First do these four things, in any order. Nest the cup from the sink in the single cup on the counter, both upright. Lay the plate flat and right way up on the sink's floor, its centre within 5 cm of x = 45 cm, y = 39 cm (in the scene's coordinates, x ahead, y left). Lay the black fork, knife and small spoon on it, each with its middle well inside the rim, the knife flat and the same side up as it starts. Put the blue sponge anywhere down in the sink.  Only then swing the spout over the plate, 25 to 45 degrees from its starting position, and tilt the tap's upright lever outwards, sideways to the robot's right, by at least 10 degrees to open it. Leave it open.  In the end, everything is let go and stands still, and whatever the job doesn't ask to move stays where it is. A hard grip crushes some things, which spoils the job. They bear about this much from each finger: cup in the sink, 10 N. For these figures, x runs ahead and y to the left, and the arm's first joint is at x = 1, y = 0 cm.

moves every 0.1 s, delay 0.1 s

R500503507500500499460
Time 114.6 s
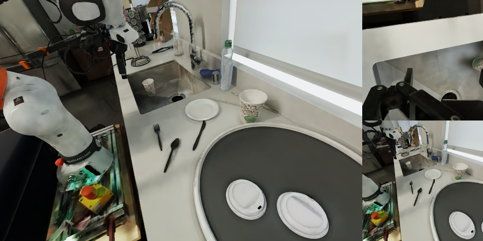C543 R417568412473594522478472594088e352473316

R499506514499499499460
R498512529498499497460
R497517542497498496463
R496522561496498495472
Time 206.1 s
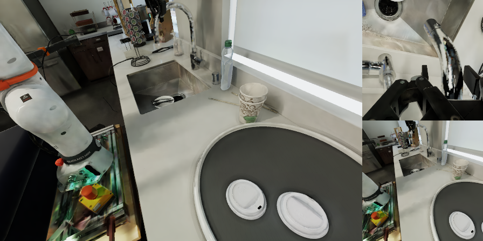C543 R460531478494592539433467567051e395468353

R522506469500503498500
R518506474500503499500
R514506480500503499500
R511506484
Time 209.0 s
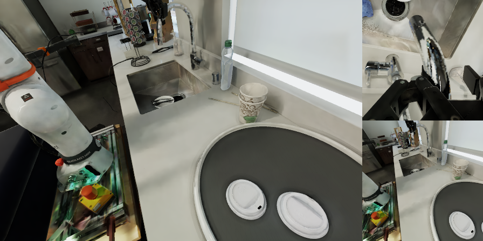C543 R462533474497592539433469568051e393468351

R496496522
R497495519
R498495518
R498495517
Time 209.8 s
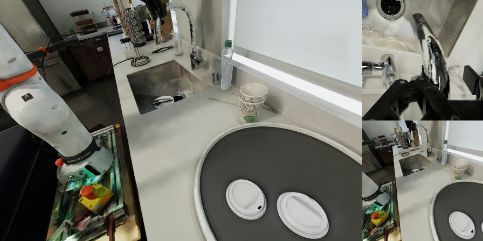C543 R460533479497592539434468568051e395468353

R502496500
R501497497
R500499496
R499501495
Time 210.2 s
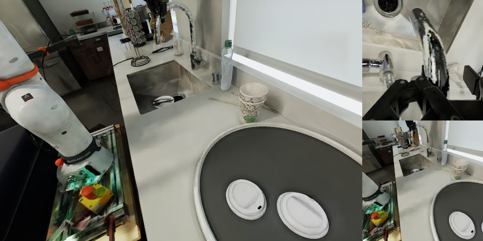C543 R461532481497592540435468568051e396469355

R498502495
R498502495
R499502495
R499501495
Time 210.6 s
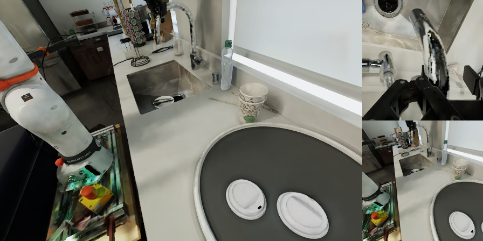C543 R461532481497592540435468569051e396469355

R499501496
R499500497
R499500498
R499500498
R499501498
R499501498
R499502498
R499501499
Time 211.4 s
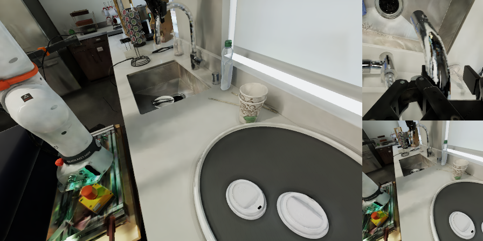C543 R461532480496592539435468569051e396469354

R500501499
hold
hold
hold
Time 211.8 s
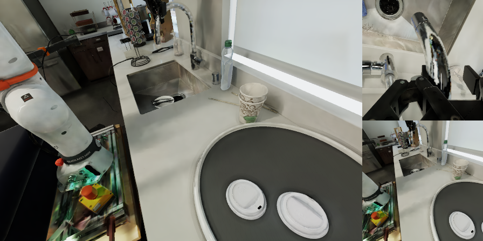C543 R460532480496592539435468569051e395469354

hold
R495498497501500500518
R489497492501500500518
R477494484501500500516
R467491477501500500507
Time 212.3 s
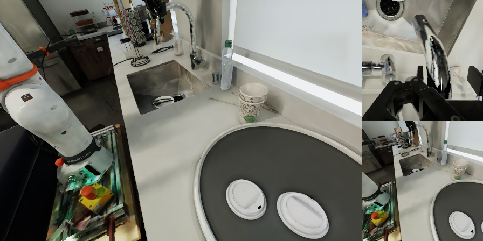C543 R460532479496592539435468569062e395468353

R465491466
R467492456502501500500
R495502446503502499500
R522510438503503498500
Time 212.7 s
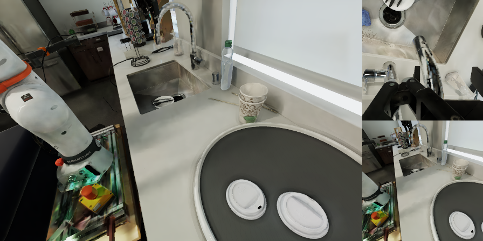C543 R451530470497592538434469569069e387466344

R551522442505504497500
R568530450506505496500
R575538476508504495500
R577544499510504494500
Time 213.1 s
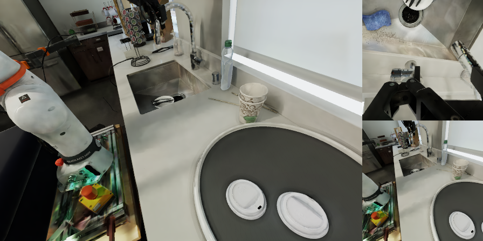C543 R465535452502591541436470570069e383465337

R577547522511503494500
R578551535511503494500
R579552542511503493500
R582551546511503493500
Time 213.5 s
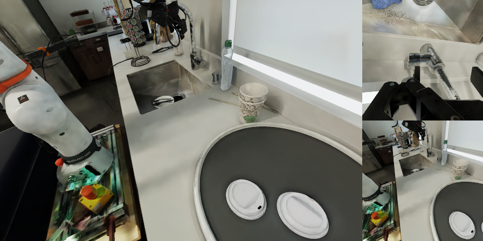C543 R486548452510586550436466569069e392467344

R572549547509502494500
R563549547507502495500
R548546547505501497500
R536544547504500498500
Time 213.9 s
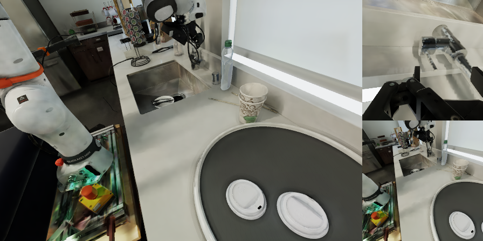C543 R503564461515581556436465569069e406472357

R527537543503500499500
R522532539
R519524532
R517518527
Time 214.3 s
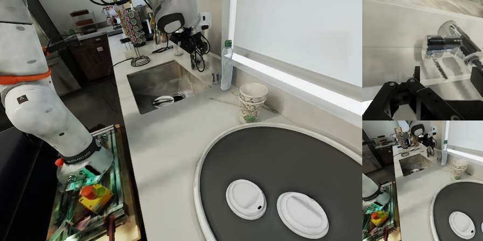C543 R508575470516581557436464568069e414479366

R514513522
R513510520
R511508517
R510507516
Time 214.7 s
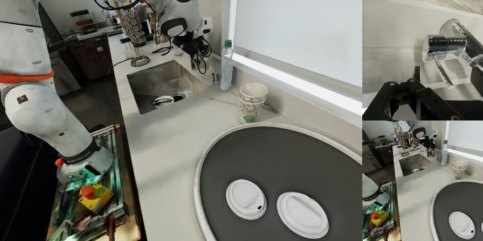C543 R510579473516581557436464568069e417482369

R509505514
R508504513
R508503512
R507502511
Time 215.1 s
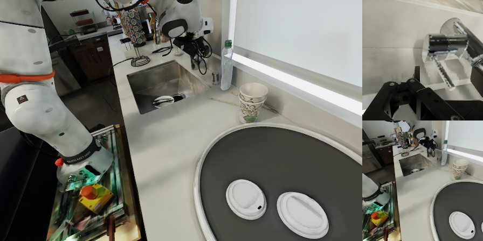C543 R511580475516580557436464568069e418483370

R507503510
R505503507
R503502504
hold
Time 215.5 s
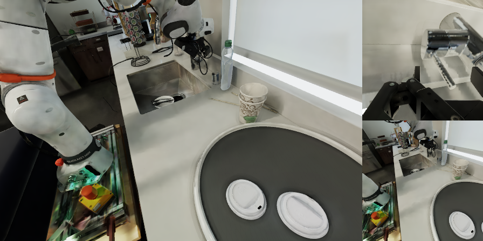C543 R512581477516579559436463568069e420485372

hold
R499498498
R498498498
R498498498
R498499498
R498499498
R498499498
R498499498
R498499498
R498499498
R498499498
R498499498
R497500498
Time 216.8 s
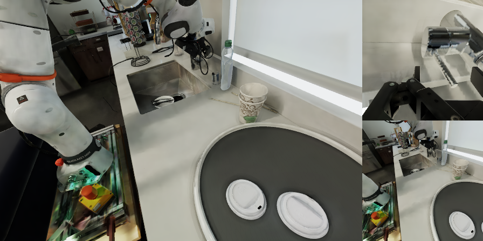C543 R513581478517579559436463568069e420485372

R497500498
R497501498
R498501499
hold
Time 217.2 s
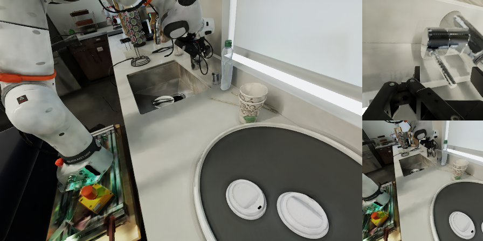C543 R513581477517579559436463568069e420485372

R502501496500500500475
R504501493500500500475
R507502489500500500477
R509502487500500500487
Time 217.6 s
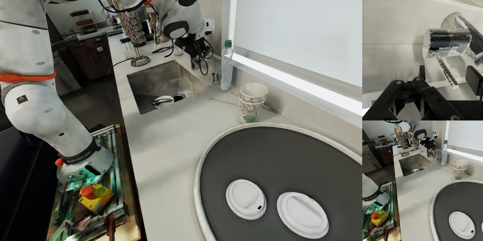C543 R513581476517579559436464568053e420485371

R509502486
R508502486
R510502484
R511502482
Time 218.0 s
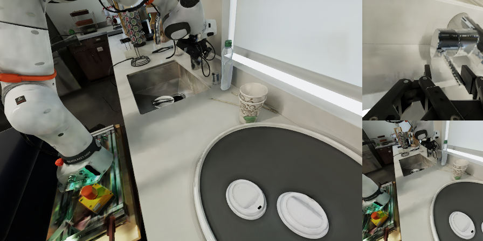C543 R515582473517579559436464568045e421485370

R512502482
R512501482
R510500486
R508499490
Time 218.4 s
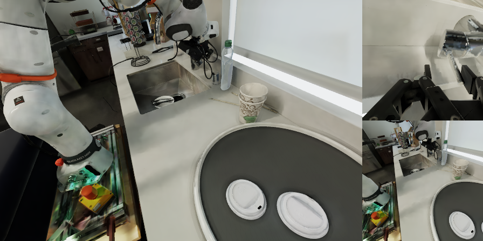C543 R517583470516579559436463567045e421485369

R507498493
R506497494
R506497495
R505498496
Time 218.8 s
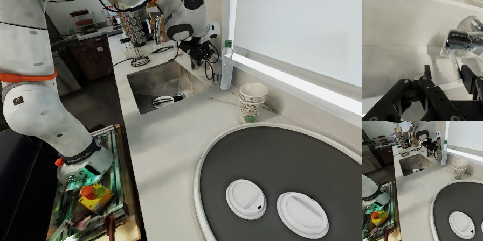C543 R518583468516579559436463567045e422484369

R504499497
R503499499
R502500500
hold
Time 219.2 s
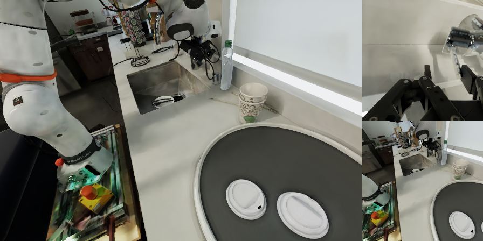C543 R518583467516579559436463568045e422484368

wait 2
R497496502
R493490502
R489479496
R484471490
R476462478499500501540
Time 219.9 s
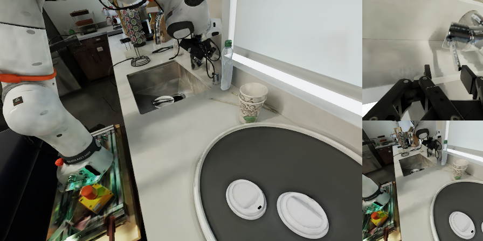C543 R519579466518579559436464568045e420483367

R470456468499499502540
R464458463498499502540
R461462462498500502533
R463473469498500502524
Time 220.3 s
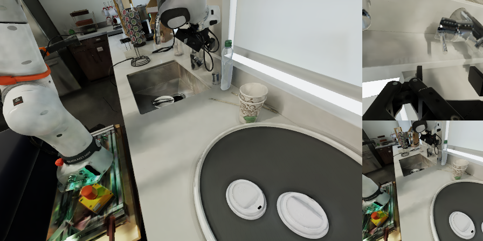C543 R516566459518578560435463567068e413476360

R467483476497500502515
R476494485497500502506
R483502492497500502500
R488506497497500502500
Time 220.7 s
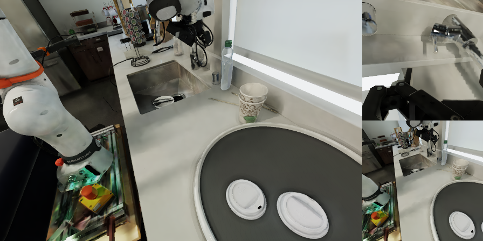C543 R509558452518578560435463567088e405471353

R492507500498500502500
R493505501498500502500
R494504502
R495503503
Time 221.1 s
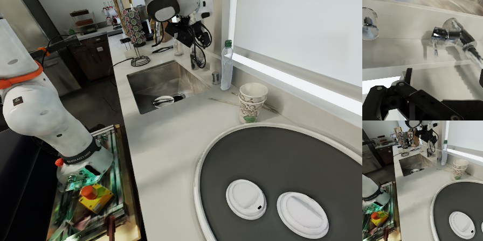C543 R508559451518578560436463567088e404470352

R496501503
R497500503
R498500503
hold
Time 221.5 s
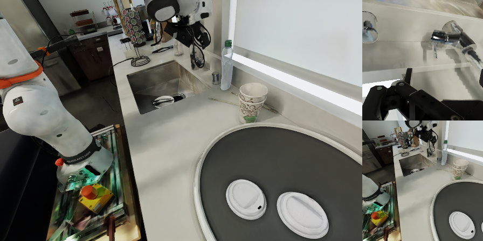C543 R507560451517579559436463568088e404470352

hold
hold
hold
hold
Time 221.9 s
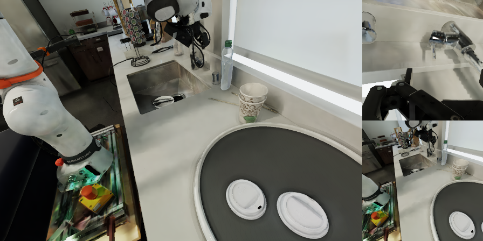C543 R506560451517579559436463568088e404470352

hold
hold
hold
hold
